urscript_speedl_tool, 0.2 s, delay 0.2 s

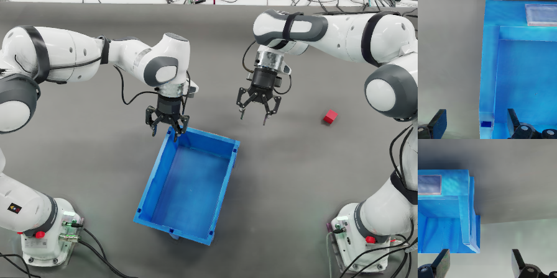R 144 993 495, -24 50 -83, 96 0 -28, 70. L -155 1035 454, -18 83 -52, 97 5 -25, 70. Camera 1174, 0 92 40, 100 0 0

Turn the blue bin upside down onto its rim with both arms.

speedl(in_tool([0.011, -0.026, 0.057, -0.01, -0.02, 0.01]), a=5) # right
rq_move(47) # right
speedl(in_tool([0.037, -0.001, -0.015, 0.03, -0.43, 0.06]), a=5) # left
rq_move(47) # left
